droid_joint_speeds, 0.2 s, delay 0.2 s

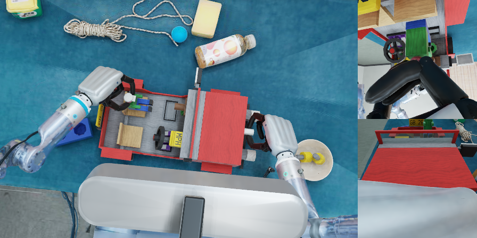R joints 52 -74 -6 -115 -35 72 -5, 376 -163 120, 2 86 -50, 100 -3 0, 16, tips -28 100 105, -50 114 131, -53 87 95, -55 85 65, -70 83 53. L joints -42 -68 -17 -94 66 33 -7, 425 159 146, -23 -78 -58, 95 -30 1, 23, tips 21 100 114, 44 115 137, 38 76 82, 48 74 63, 62 70 51. Camera 222 6 1112, 17 2 -99, 12 -99 0

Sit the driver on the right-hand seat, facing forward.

[0.00, 0.00, 0.00, 0.00, 0.00, 0.00, 0.00, 1.00, 0.000, 0.000, 0.000, 0.000, 0.000, 0.000, 0.000, 0.000, 0.000, 0.000, 0.000, 0.000, 0.000, 0.000, 0.000, 0.37, 0.18, -0.03, -0.65, -0.31, 0.07, 0.74, 1.00, 0.000, 0.000, 0.000, 0.000, 0.000, 0.000, 0.000, 0.000, 0.000, 0.000, 0.000, 0.000, 0.000, 0.000, 0.000]
